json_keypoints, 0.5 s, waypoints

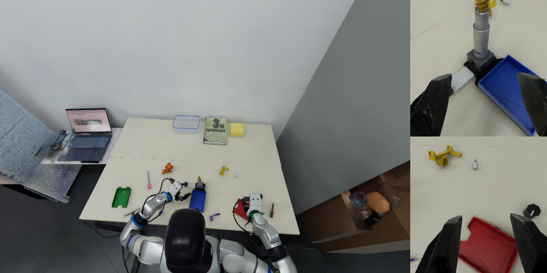R 232 -255 149, 79 6 -61, 4 -100 -5, 42. L 295 66 113, 55 -67 -50, -77 -64 -1, 59. Camera -48 -63 1021, 62 3 -79, 2 -100 -2
{"right": {"points": [137.5, -262.2, 222.4, 230.7, -224.1, 150.1, 233.2, -285.8, 147.2]}, "left": {"points": [228.9, 146.2, 172.9, 264.7, 41.1, 112.7, 325.7, 91.3, 113.1]}}

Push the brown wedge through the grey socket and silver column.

{"right": {"points": [85.5, -348.7, 141.8, 176.2, -349.3, 57.3, 154.6, -407.2, 57.1]}, "left": {"points": [228.9, 146.3, 172.8, 264.6, 41.0, 112.5, 326.2, 91.8, 113.1]}}
